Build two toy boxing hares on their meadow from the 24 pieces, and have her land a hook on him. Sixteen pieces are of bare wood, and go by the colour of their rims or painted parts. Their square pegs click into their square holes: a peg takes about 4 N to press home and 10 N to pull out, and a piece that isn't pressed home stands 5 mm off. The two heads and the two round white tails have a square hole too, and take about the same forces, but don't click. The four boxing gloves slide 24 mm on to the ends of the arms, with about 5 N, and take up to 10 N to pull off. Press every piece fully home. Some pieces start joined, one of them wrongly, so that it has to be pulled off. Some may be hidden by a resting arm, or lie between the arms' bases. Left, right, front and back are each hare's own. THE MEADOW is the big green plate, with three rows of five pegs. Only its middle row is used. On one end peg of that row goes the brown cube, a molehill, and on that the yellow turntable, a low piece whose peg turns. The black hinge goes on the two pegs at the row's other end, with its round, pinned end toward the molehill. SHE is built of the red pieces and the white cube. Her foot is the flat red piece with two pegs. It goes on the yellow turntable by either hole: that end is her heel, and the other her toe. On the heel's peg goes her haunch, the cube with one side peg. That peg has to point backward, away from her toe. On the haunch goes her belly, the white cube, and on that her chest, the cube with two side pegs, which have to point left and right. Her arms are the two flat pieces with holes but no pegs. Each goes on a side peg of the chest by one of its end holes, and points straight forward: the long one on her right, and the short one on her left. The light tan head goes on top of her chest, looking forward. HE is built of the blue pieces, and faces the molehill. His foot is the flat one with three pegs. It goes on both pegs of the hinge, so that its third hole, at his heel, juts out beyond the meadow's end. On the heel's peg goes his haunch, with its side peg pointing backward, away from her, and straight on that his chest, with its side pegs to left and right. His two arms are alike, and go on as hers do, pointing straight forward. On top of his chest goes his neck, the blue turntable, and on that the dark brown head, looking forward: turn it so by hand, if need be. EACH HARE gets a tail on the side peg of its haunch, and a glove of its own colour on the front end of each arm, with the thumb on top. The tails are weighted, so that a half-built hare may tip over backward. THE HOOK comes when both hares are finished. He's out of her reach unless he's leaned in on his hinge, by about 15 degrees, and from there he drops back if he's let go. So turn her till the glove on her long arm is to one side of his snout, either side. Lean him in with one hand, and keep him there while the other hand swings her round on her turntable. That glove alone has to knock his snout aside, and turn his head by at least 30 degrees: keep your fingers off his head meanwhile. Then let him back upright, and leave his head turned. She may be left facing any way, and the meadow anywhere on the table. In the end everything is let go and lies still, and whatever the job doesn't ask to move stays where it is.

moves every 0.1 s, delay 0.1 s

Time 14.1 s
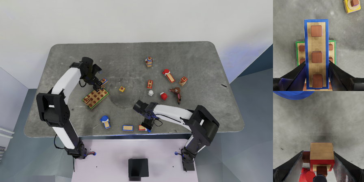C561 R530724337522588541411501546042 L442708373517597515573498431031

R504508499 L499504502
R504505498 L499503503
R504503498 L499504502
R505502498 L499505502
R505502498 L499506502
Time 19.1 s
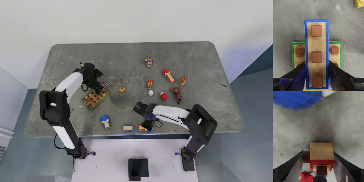C561 R530726337523588542411502546044 L442718373516597517573500432031

R500499501500500500520 L516500487499511500490
L522500483499514499490
R497492497 L526501480498516499490
R495485493 L528501479498517498490
R493476489 L529500478498518498490
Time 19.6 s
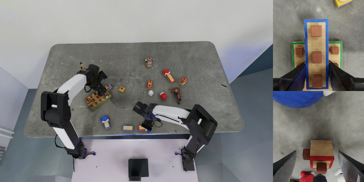C561 R530725336524588541411502546065 L449718369517597516561502421031

R493472486 L530501477498519498490
R497467485501503502500 L530501477498519498490
R501465485501505504500 L530501478498519498490
R502476490501504504500 L521501483497513497490
R510481494501507508500 L522501483497513497490
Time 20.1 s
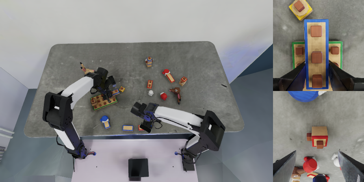C561 R528711331522588542412499548065 L460718362520597511538503408031

R517481496502510514500 L525501482498516498490
R521479498503512517500 L531501480498520498490
R520482498503512517500 L532501481498521498490
R520483498503512518500 L530500483498519498490
R520482499503512518500 L529501483497519498490
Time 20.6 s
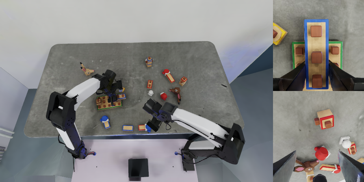C561 R537701330510589544423479561065 L471718356521598505514502401031

R519480500503512518500 L525501485497516498490
R518479499503512518500 L522500487497514497490
R519480498503512519500 L519500488497513497490
R519482498503512519500 L518500489497511497490
R519482498503512518500 L517500490498510497490
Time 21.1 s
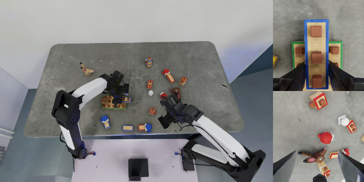C561 R548691330495587549447456572065 L479718352521598500494501400031

R518481499503511518500 L516501490498509497490
R518485498503511518500 L515501491497509497490
R518488498504510519500 L515501492497508497490
R517496498504510518500 L515502491498508497490
R515501500505509518500 L515502491498508497490
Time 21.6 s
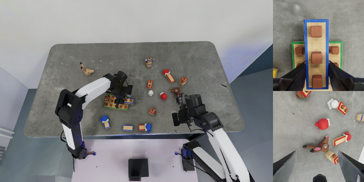C561 R560685329483581556478442578065 L483718351520598498483501401031

R512506501505507516500 L513502492497506497490
R509507502505505514500 L510502493497504497490
R506506502505504511500 L508502493497503497490
R502502502505502508500 L508502493498503497490
R502500503505502506500 L508502493498503497490
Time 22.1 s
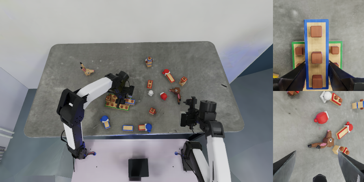C561 R566690328476575562501437578065 L485718351520598497479501402031

R503500503505502505500 L508502493497502497490
R503501502505502505500 L508502493498502497490
R503500502505501505500 L507502493498503497490
R503500502505501505500 L508502493498503497490
R502500502505501505500 L507502493497502497490
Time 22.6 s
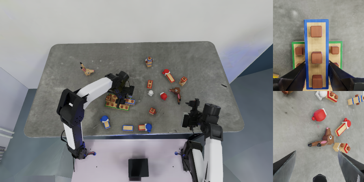C561 R569692328474571566510434575065 L485718351520598497479501402031

R501499502505501504500 L507502493497502497490
R499497502504500502500 L507502493497502497490
R498496502503499501500 L507502493497502497490
R498496502 L506502493497502497490
R498496502 L507502494497502497490
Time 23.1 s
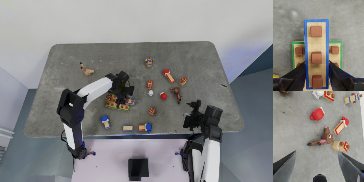C561 R570693328473568568514433573065 L485718351520598497478501402031

R498496502 L507502493497502497490
R498497501 L506502494498502497490
R499498501 L506502494498501497490
L506502494498501497490
L506502494497501497490
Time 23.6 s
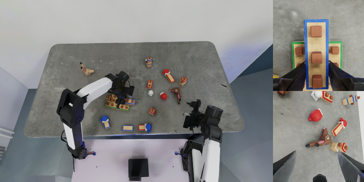C561 R570692329472567569514432572065 L485718351521598497478502402031

L506502494497501497490
L506502494497501497490
L506502494497502497490
L506502494497502497490
L503501497498501499490
L500500500500500500490
L500501499500500500524
L500501499500500500524
L499500500500500500519
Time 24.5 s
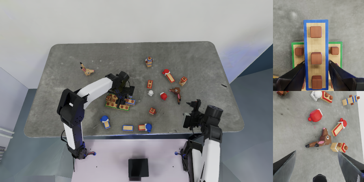C561 R570692329472567569514432572065 L486719350521598496477501403042

L497497503
L496497504
L497498503
L498498502
L498498502
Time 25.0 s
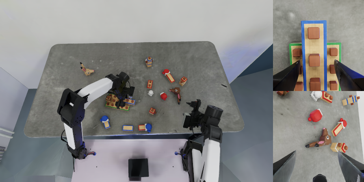C561 R570692329472567569514432572065 L486719350521598495477500403053

L499499502
L497491501
L496483501
L493472501
L491468500
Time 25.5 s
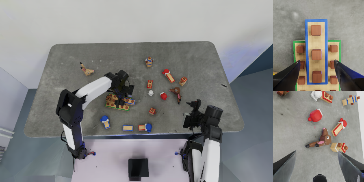C561 R570692329472567569514432572065 L485715351521598497478502403053

L491467504499501502500
L491469508499502503500
L492489519501506505500
L493509527501509508500
L495519532502510510500
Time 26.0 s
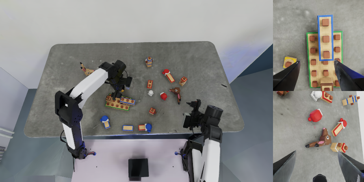C561 R570692329472567569514432572065 L482702358518598499474503404053

L496512521501507507500
L496510516501506505500
L495512518501507505500
L495516520500507506500
L495515517500507506500
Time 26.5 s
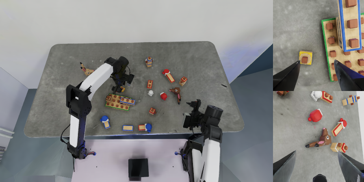C561 R570692329472567569514432572065 L480708369508600501462504407053

L495512512500506505500
L496508508500504504500
L497508506499503503500
L497508505499503503500
L497509505499502503500
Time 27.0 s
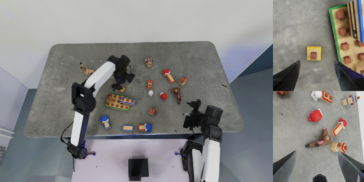C561 R570692329472567569514432572065 L479712375503600502456503410053

L497508505499502503500
L497508505499502503500
L496508504499503503500
L497507502498502502500
L498505500
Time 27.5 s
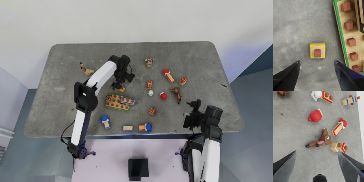C561 R570692329472567569514432572065 L478714378500600503453502412053

L499504499
L499503498
L499504498
L499503498
L499502499
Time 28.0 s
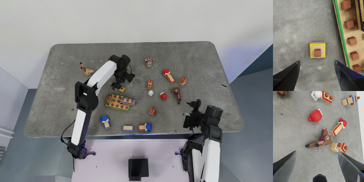C561 R570692329472567569514432572065 L477715378499600502452501412053

hold
hold
hold
hold
L501511501
L501523501
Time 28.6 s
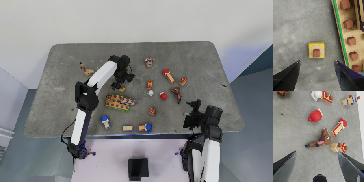C561 R570692329472567569514432572065 L477716378498600501452500412053

L501526501501499500500
L502523502
L502515503
L501511503
L500507502501499500491
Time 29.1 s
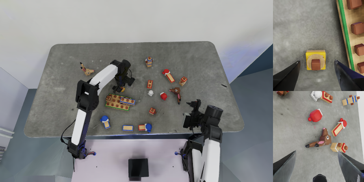C561 R570692329472567569514432572065 L477725378499600501452500412053

L500504501501499500491
L500502501501499500460
L500500501500499500460
L500499500500499500470
L500499500501499500471
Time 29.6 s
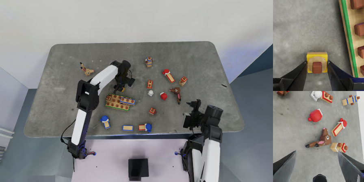C561 R570692329472567569514432572065 L478727378499600501452500412030

L500500500500500500471
L500499500500500500471
L500488500
L500478500
L498464498
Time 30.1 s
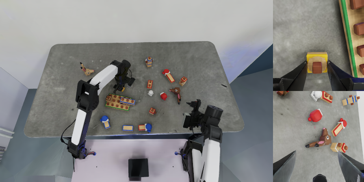C561 R570692329472567569514432572065 L478725378499600501453501412030

L496455495500499500490
L487451485500495500490
L479453476499492501490
L477469474499491501490
L478485476499491500490
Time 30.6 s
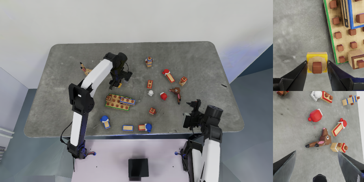C561 R570692329472567569514432572065 L473705373499600502458501409030

L477496476499491500490
L476497476501490499490
L478496476501490499490
L486497485502492499490
L490500489501494499490
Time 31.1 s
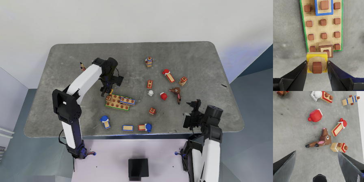C561 R570692329472567569514432572065 L461702360497600499472499404030

L490502490501495499490
L493506493501496499490
L498509497
L500510500
L500508501
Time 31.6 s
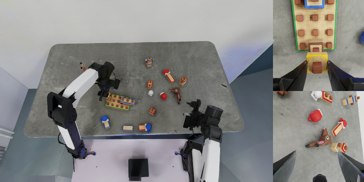C561 R570692329472567569514432572065 L457706356497600499477498403030

L500506501
L501505500
L501505501
L501505501
L501503501
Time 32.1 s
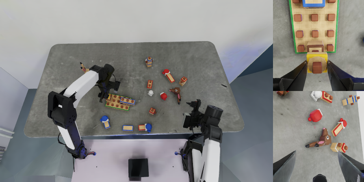C561 R570692329472567569514432572065 L457710356498600500478499403030

hold
hold
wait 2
L502502501500500498490
L503504502500500497490
L502503502
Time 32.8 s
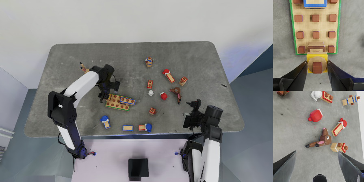C561 R570692329472567569514432572065 L457711357499600500478500402030

L501501501
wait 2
L501502499
L500503499
L500503499
L501503500
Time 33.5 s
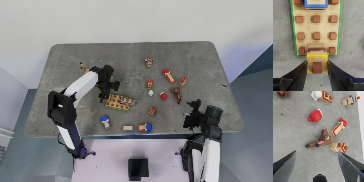C561 R570692329472567569514432572065 L458712357500600500478500402030

L501503500
L501504500
L501505500
L500506500
L500504500
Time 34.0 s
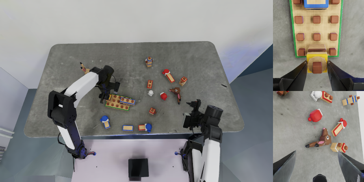C561 R570692329472567569514432572065 L458713357500600500478500402030

L500502500
hold
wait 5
L500507499499500501490
L499512497498500501490
L499513497
